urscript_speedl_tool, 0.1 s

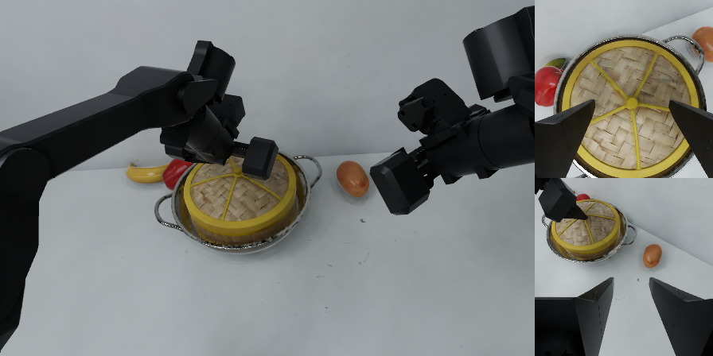R 157 328 338, -39 74 55, 81 0 58, 40. L -92 404 448, 17 88 45, 93 1 -38, 85. Camera 549, -5 70 71, 100 8 0

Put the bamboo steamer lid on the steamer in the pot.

speedl(in_tool([0.000, 0.000, 0.000, 0.00, 0.00, 0.00]), a=5) # right
rq_move(135) # right
speedl(in_tool([0.015, 0.000, -0.056, 0.00, 0.03, 0.00]), a=5) # left
rq_move(0) # left
